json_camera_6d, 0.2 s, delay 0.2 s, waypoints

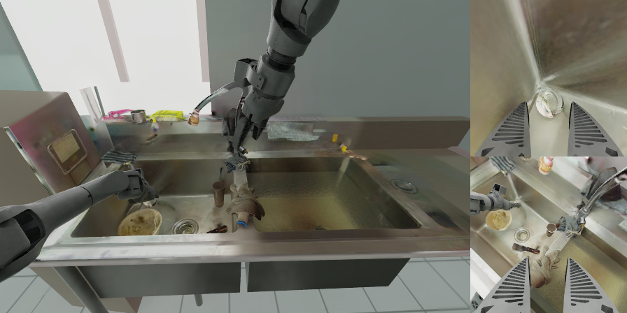R 33 -48 558, -22 58 79, 74 -43 52, 69. L -425 202 923, -24 33 91, 94 -17 31, 80. Base. Camera 474, 1 -86 -50
{"right": {"position": [0.033, -0.048, 0.558], "rotation": [-0.636, -0.694, 0.337, 0.741, -0.427, 0.518], "gripper": 0.069}, "left": {"position": [-0.425, 0.202, 0.923], "rotation": [-0.253, -0.929, 0.270, 0.937, -0.166, 0.307], "gripper": 0.080}, "base": [0.000, 0.000, 0.000]}

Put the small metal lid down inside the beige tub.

{"right": {"position": [0.033, -0.048, 0.558], "rotation": [-0.638, -0.694, 0.332, 0.740, -0.434, 0.514], "gripper": 0.070}, "left": {"position": [-0.432, 0.210, 0.942], "rotation": [-0.240, -0.935, 0.261, 0.944, -0.162, 0.289], "gripper": 0.080}, "base": [0.000, 0.000, 0.001]}
